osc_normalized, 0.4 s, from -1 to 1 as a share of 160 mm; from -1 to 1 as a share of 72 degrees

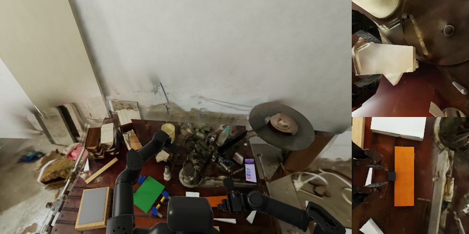R 261 -236 70, 20 3 -98, 13 -99 0, 25. L 631 211 26, 12 22 -97, -89 46 0, 71. Camera -92 34 1226, 68 4 -74, 7 -100 1

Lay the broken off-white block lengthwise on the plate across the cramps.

[0.000, 0.000, 0.000, 0.000, 0.000, 0.000, 0.46, -0.006, 0.003, 0.290, 0.001, 0.001, 0.000, 0.36]
